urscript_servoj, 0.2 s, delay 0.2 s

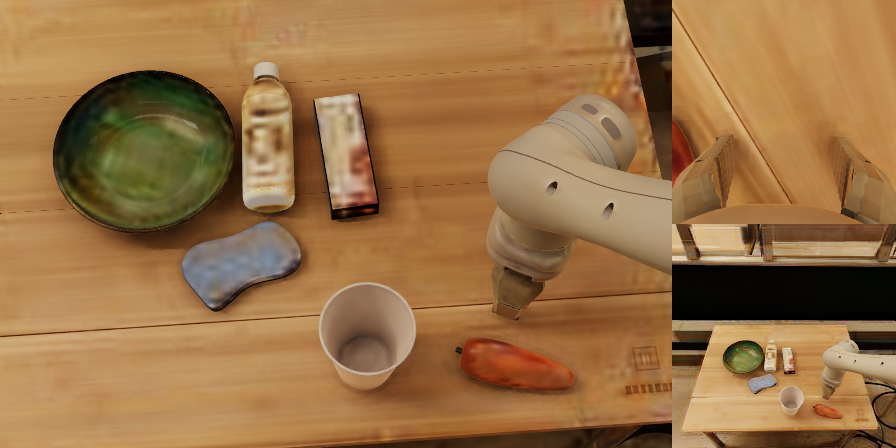R joints -18 52 41 89 -37 53 -25, 510 -222 17, 0 -1 -100, 88 -47 1, 103. Camera 143 18 1069, 39 -4 -92, -11 -99 0
servoj([-0.3162, 0.9114, 0.7072, 1.5467, -0.6421, 0.9191, -0.4401])
rq_move(127)

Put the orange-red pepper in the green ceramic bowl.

servoj([-0.3574, 0.8131, 0.7564, 1.6002, -0.5838, 0.9637, -0.5319])
rq_move(128)
